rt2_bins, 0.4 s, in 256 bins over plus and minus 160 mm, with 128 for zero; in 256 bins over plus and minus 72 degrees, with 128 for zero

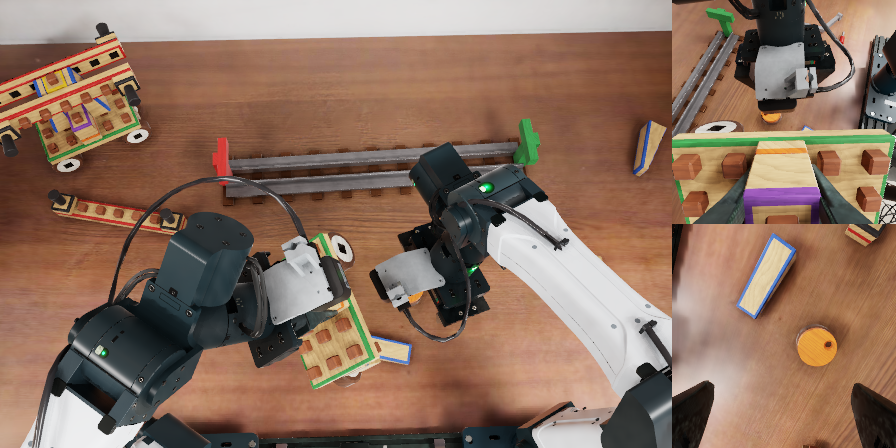R 215 -99 146, -15 18 -97, 93 37 -7, 87. L 170 47 289, 25 -69 -68, -94 -34 1, 31. Camera 31 29 898, 35 0 -94, -3 -100 -1

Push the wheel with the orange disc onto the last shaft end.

0 148 144 86 122 116 117 18 128 128 128 128 128 128 255
